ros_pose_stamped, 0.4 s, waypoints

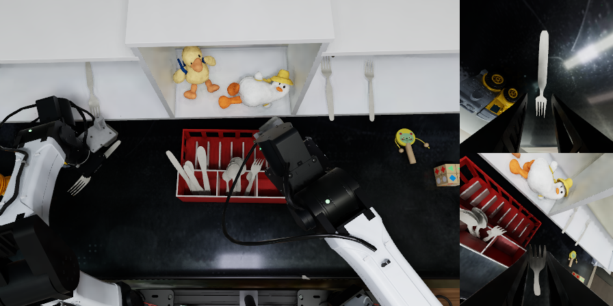R 317 -120 226, 55 -9 -83, 50 -76 41, 22. L 351 369 55, 9 12 -99, -62 -77 -15, 35. Camera 147 -3 848, 27 2 -96, 0 -100 -2
right_pose: {position: {x: 0.3167, y: -0.1199, z: 0.2258}, orientation: {x: 0.903, y: 0.317, z: 0.253, w: 0.138}}
right_gripper: {position: 0.0225}
left_pose: {position: {x: 0.3509, y: 0.3689, z: 0.0552}, orientation: {x: -0.941, y: 0.330, z: -0.025, w: 0.073}}
left_gripper: {position: 0.0352}

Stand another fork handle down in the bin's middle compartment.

right_pose: {position: {x: 0.2835, y: -0.0313, z: 0.2993}, orientation: {x: 0.859, y: 0.164, z: 0.484, w: 0.028}}
right_gripper: {position: 0.0183}
left_pose: {position: {x: 0.3510, y: 0.3689, z: 0.0552}, orientation: {x: -0.941, y: 0.330, z: -0.025, w: 0.073}}
left_gripper: {position: 0.0359}
